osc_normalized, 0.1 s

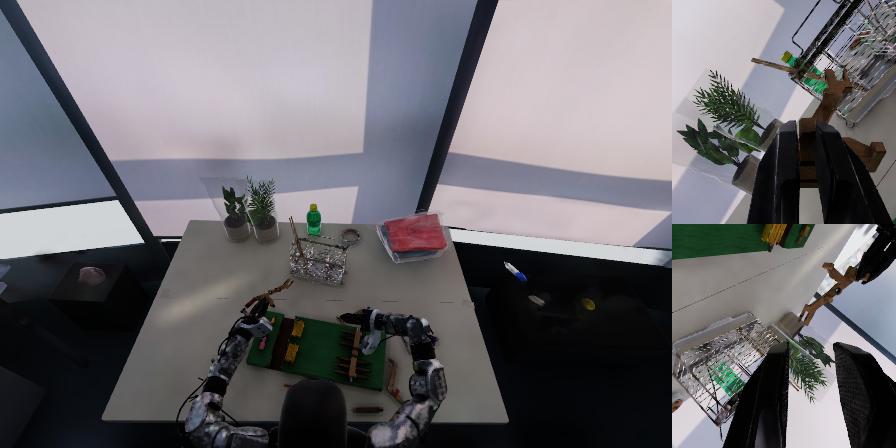R 354 -66 184, 33 83 -45, -38 55 74, 24. L 409 186 161, 91 -41 7, -20 -58 -79, 9. Camera -104 -17 1073, 69 -1 -73, 2 -100 3

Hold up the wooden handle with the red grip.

[-0.021, 0.013, 0.032, -0.047, -0.051, 0.086, 0.39, -0.001, -0.067, 0.017, 0.080, -0.049, -0.064, 1.00]
